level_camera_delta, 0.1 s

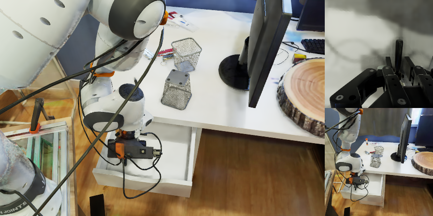R -134 871 497, -14 99 -1, -99 -14 -5, 25. Camera 745, 0 77 64, 100 0 0

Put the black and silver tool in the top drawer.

R506498497500498498501
